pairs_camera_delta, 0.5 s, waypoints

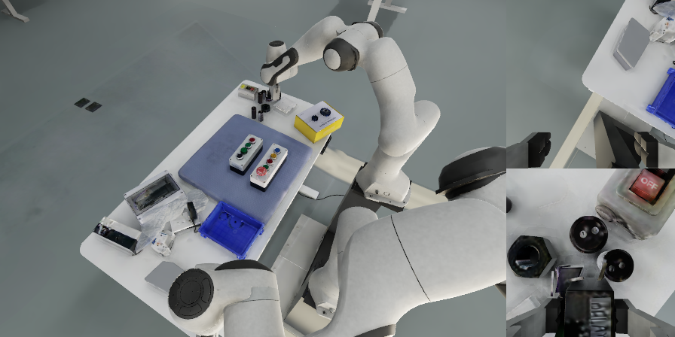R 100 -404 1446, -2 57 82, -15 -81 56, 42. L -91 347 627, 0 58 81, 1 -81 58, 75. Camera 995, 0 -58 -82

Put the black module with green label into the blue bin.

R: position x=+3 y=-24 z=-43 rotation rx=-0.5 ry=+1.0 rz=+0.2 grip=-5 | L: position x=+0 y=+0 z=+0 grip=+2
